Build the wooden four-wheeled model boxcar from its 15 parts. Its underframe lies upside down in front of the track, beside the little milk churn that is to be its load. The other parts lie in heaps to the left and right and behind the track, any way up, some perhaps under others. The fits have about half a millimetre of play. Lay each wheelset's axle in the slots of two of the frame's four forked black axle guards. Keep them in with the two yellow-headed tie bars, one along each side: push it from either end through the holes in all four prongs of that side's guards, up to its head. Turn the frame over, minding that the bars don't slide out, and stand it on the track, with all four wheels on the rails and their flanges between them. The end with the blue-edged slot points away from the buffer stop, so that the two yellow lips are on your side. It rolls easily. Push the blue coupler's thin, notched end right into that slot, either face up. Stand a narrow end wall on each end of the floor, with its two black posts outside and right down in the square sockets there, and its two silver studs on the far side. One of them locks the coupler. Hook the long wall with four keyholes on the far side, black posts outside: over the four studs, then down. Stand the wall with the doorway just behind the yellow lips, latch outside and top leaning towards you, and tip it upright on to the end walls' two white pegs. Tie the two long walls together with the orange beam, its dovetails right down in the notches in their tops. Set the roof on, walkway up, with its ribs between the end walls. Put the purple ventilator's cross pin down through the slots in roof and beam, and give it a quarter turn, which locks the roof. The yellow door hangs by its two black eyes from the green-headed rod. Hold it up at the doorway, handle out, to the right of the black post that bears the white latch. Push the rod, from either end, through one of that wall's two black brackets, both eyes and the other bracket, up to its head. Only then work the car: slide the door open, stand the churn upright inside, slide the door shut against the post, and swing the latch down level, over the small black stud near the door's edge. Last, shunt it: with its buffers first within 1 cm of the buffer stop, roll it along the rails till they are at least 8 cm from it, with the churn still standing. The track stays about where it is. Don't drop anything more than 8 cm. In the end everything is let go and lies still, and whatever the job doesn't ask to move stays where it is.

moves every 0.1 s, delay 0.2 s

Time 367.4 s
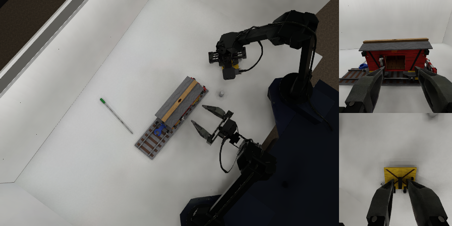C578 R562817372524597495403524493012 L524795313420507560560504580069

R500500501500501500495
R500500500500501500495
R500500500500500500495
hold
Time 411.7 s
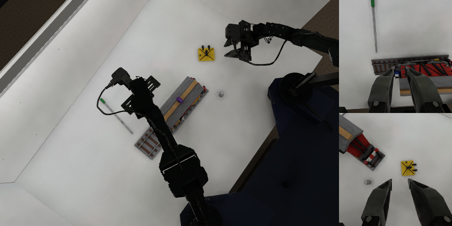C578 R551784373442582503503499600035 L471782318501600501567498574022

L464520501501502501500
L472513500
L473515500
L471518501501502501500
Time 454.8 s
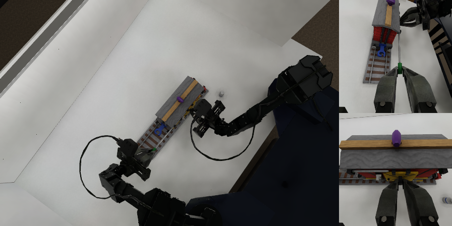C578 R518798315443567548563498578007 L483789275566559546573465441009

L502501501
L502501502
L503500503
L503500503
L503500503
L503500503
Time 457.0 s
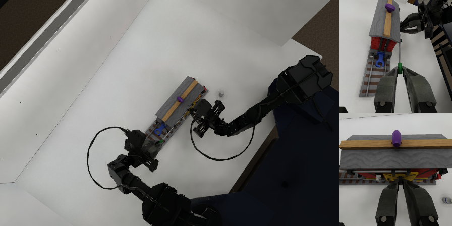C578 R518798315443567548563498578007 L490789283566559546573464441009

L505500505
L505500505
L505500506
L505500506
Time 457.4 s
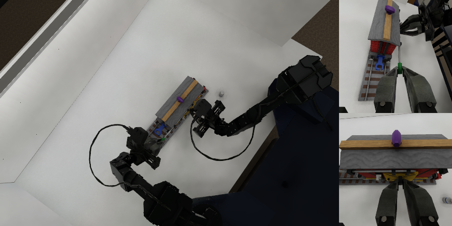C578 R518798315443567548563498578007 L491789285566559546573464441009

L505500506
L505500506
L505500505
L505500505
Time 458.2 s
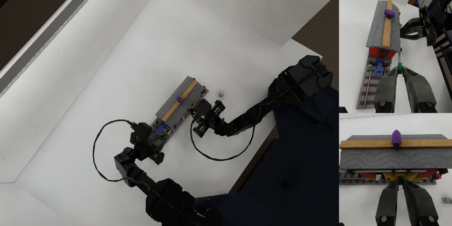C578 R518798315443567548563498578007 L494789289566559546573464441009

L505500505
L505500505
L505500506
L505500505
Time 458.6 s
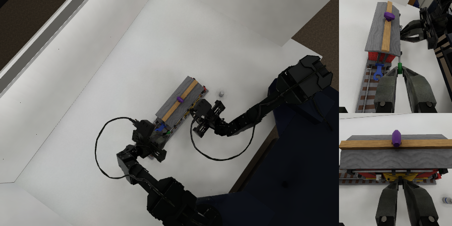C578 R518798315443567548563498578007 L496789291566559546573464441009

L504500505
L503500504
L504500504
L503500504
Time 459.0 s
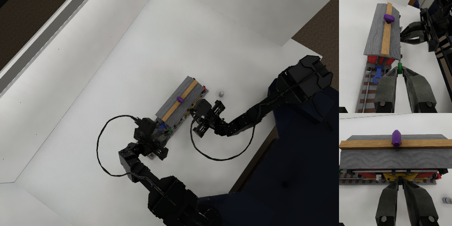C578 R518798315443567548563498578007 L498789293566559546573464441009

L503500504
L503500503
L503500504
L503500504
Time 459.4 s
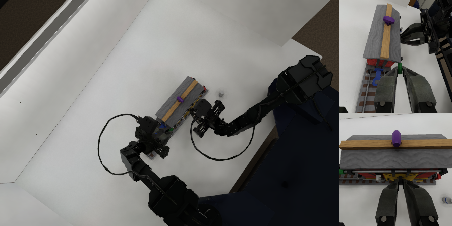C578 R518798315443567548563498578007 L499789294566559546573464441009

L503500504
L503500504
L502500503
hold
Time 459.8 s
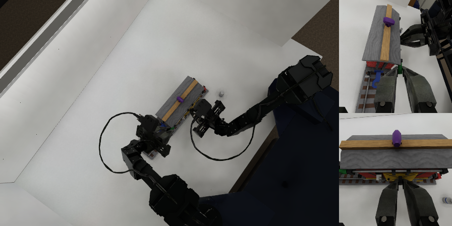C578 R518798315443567548563498578007 L499789295566559546573464441009

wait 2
R500500500500500500514 L500500501501500500514
R500500501500500500509 L500500501501500500510
R500500500500499500505 L500500501501500500507
hold
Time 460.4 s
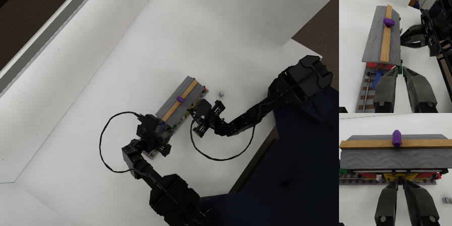C578 R518798315443567548563498578012 L500789296566559547573464441014

hold
hold
hold
hold
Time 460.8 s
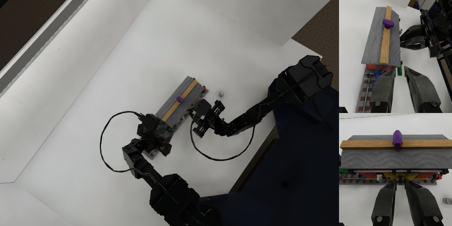C578 R518798315442566547562498578015 L500789296566558547573465441018

hold
hold
hold
hold
hold
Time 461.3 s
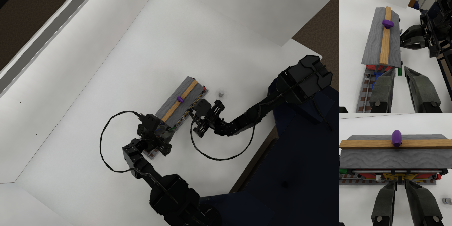C578 R518798315442567547562498578015 L500789296566558547573465441018

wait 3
R502500502
R504500504
R504500505
R504500505
R505501506
R504501505
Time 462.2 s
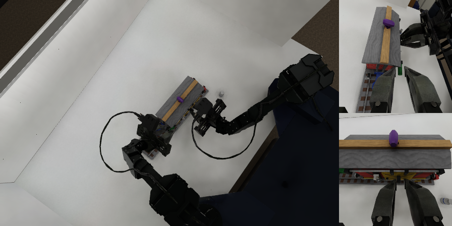C578 R520798317442567547562498579015 L500789296566558547573465441018

R504501506
R505501506
R504500504
R505500505
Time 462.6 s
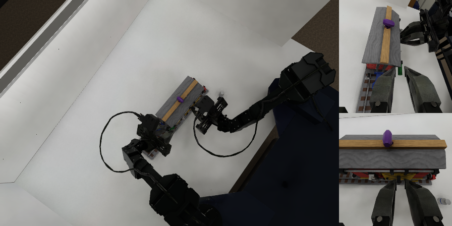C578 R521798319442566547562498579015 L500789296566558547573465441018

R505501506
R504501505
R504501505
R505501505
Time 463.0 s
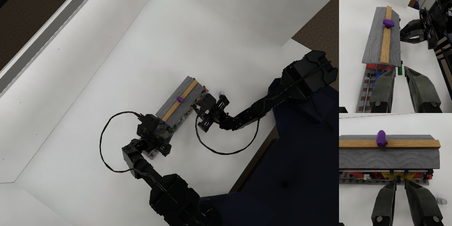C578 R523798321442566547562498579015 L500789296566558547573465441018

R504501505
R504501506
R505501506
R505501506
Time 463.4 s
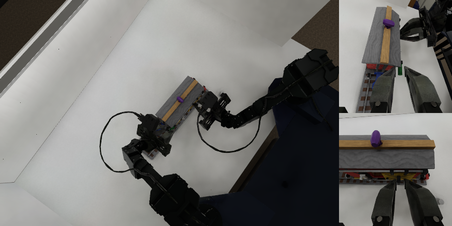C578 R524798322442566547562498579015 L500789296566558547573465441018

R504501505
R505501506
R505501505
R505501505
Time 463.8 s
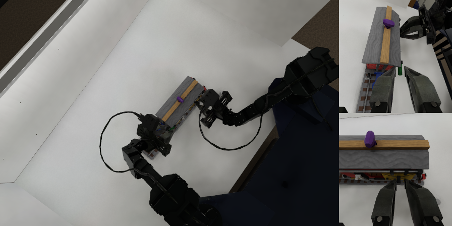C578 R526798325442566547562498579015 L500789296566558547573465441018

R505502505
R505502505
R504502505
R503502503
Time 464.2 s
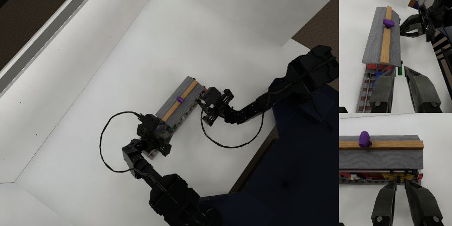C578 R527798326442566547562498579015 L500789296566558547573465441018

R502502502
hold
hold
R501502501
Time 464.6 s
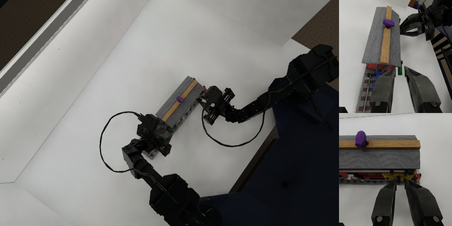C578 R528798327442566547562498579015 L500789296566558547573465441018

R501502501
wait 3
R506492492501501500522 L492492494
R512484484501501500522 L482484488
R513483482503507501512 L476481485499500504500
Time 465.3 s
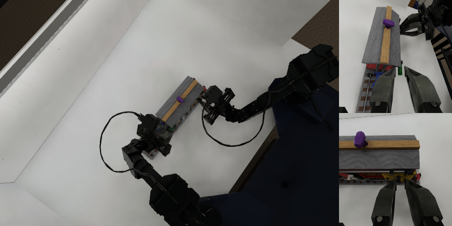C578 R528798327442567548563498578019 L500789296567558547572465441018

R513488485506514503500 L474480486499501508500
R511495489508518503500 L476492491499502514500
R512501490509519503500 L477503495498502518500
R512507491508520503500 L477516500498502520524
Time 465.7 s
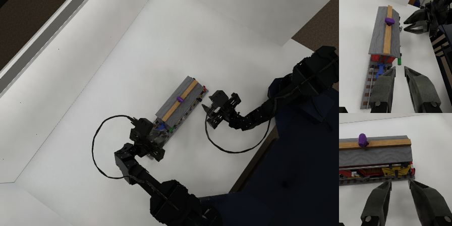C578 R534793324449562560573494568036 L492784290563563545574469440018

R512511491508520504500 L479523503498503521524
R513515492509520504500 L483528506498503521514
R513518493509520503500 L489532509498503521500
R514521495509520503500 L498533510498503517500
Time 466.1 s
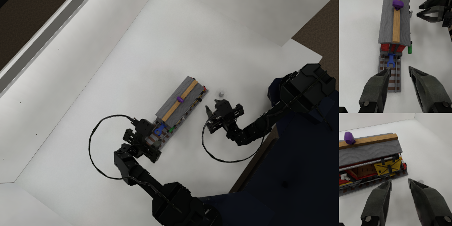C578 R538796322462553575587492549036 L485790290549576543578483440041

R513522496508520503500 L503532511497503514500
R513522497508520503500 L505521507498502508500
R512522498508520503500 L504510504499501504500
R511521501508520503500 L502504501
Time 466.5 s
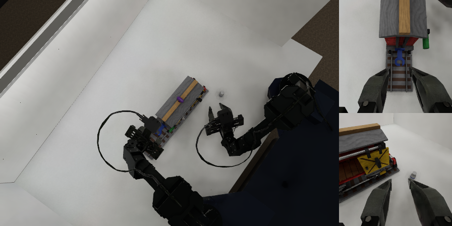C578 R543805322483542589597492522036 L484801293533586539578498437042

R511520505508521503500 L501502501
R510517508508521503500
R507513509508520503500 L502501500
R504508506505514502500
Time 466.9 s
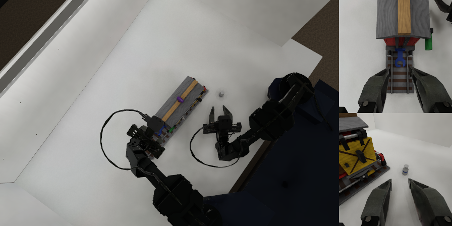C578 R547811323501533595600494501036 L484802293532586539578499438042

R503504506503509502500
R502503505502505502500
R502502506501504501500
R501502506501504501500
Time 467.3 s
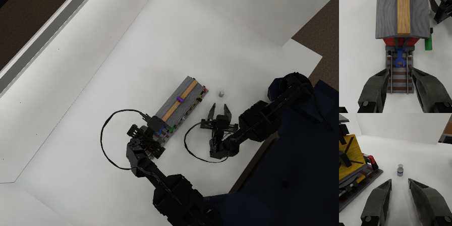C578 R549814327515526595599497485036 L484802293532587539578499438042

R501501506501504501500
R501501506501503501500
R501501505501503501500
R500500503
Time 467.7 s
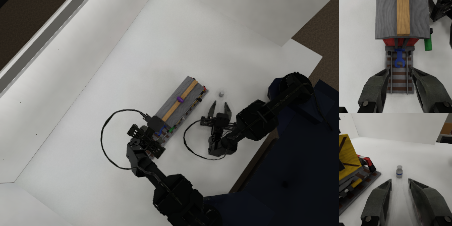C578 R550815329519525595598498481036 L484802293532587539578499437042

hold
hold
hold
R499499498
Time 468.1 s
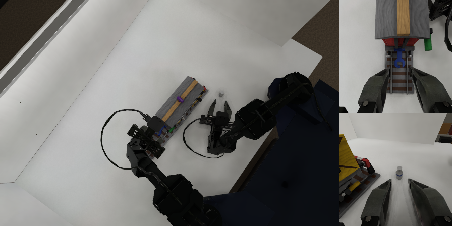C578 R550816331521524595598499479036 L484802293532587539578499437042

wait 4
R501502508
R503503514
R503503514
R504502515
R504502513
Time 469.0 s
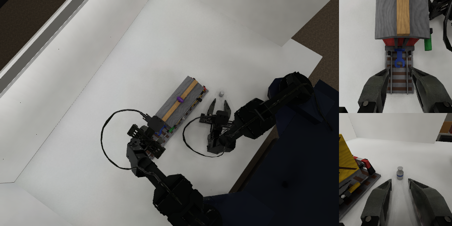C578 R550816332521525595598500479036 L484802293532587539578499437042

R504501511
R504500510
R504500510
R504500510
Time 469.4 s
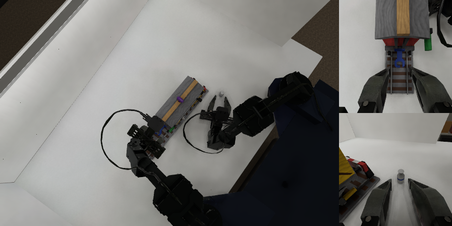C578 R550817336521525595598500479036 L484802293532587539578499437042

R503500508
R503501506
R503502506
R503502505
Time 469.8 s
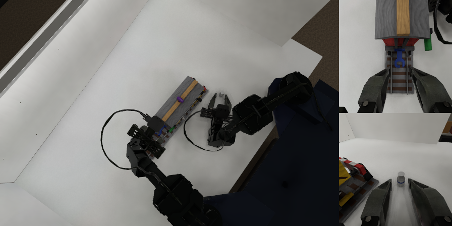C578 R551818338521525595598500479036 L484802293532587539578499437042

R503501504
R504501503
R504500503
R504500503
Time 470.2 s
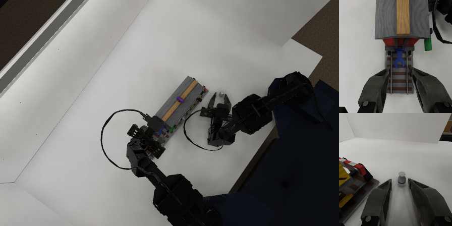C578 R550818339521525595598500479036 L484802293532587539578499437042

R503500502
R502500502
hold
R501500501500500499464
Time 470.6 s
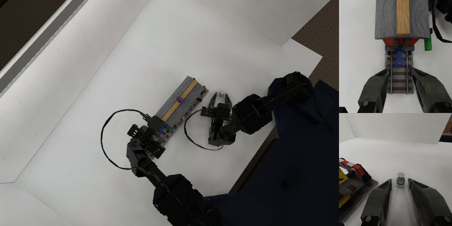C578 R551818339521525595598499479036 L484802293532587539578499437042

R500500500500500499464
R500500500500500499479
R500500500500500500484
R500500500500500500484
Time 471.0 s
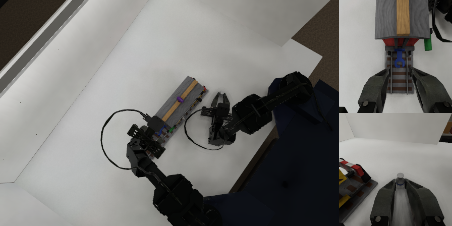C578 R551818340521525595598499479018 L484802293532587539578499437042

R500500500500500500484
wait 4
R500484500
R500469500
R498459498500497501490
R497458497500494501490
R493465493500486501490
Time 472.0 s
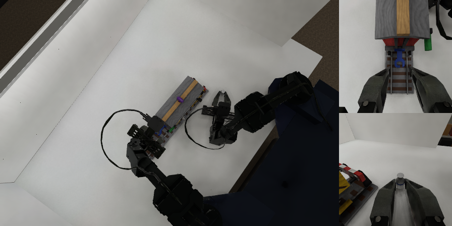C578 R552813340521524595598498479018 L484802293532587539578499437042

R490471486500479501490
R485477478500476501490
R481481473499475501490
R477484470499475501490
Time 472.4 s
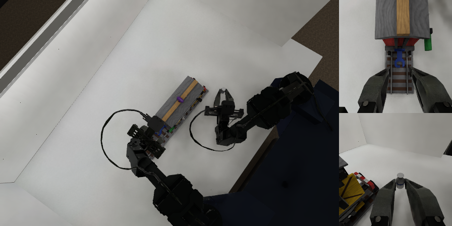C578 R550802338505523597600498495018 L484802293532587539578499437042

R475487467499475501490
R473490465499476501490
R471492463499476502490
R469494464499476502490
